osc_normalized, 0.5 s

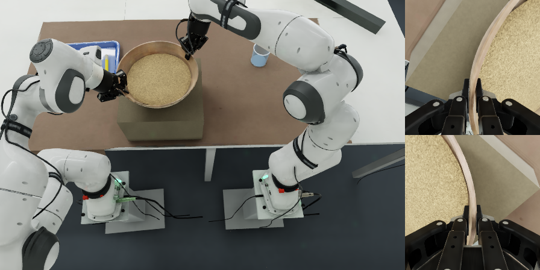R 422 -4 289, -26 31 -91, 54 -73 -41, 11. L 255 234 294, 24 -31 -92, 60 -70 39, 10. Camera -266 -30 1092, 39 -2 -92, -3 -100 1

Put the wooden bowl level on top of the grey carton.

[0.001, 0.001, 0.005, 0.001, 0.006, 0.008, 1.00, 0.000, 0.000, 0.001, 0.003, -0.002, 0.003, 1.00]
